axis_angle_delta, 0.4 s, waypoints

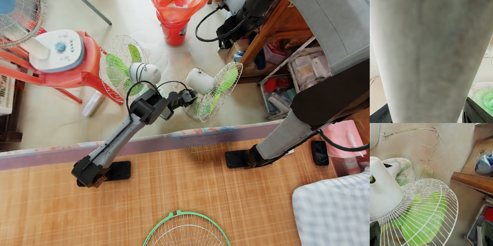R 435 -221 534, 31 -2 -95, 49 -85 18, 91. L 406 -126 144, 47 -85 -22, -88 -44 -19, 55. Camera 61 0 901, 20 -7 -98, -9 -99 5

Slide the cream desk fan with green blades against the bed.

right position: 0.0 0.0 0.0; rotation: 0.21 -0.98 -0.01 0.1; gripper: 9.2
left position: -2.6 -0.9 0.6; rotation: -0.08 -0.03 -1.00 22.4; gripper: 1.8
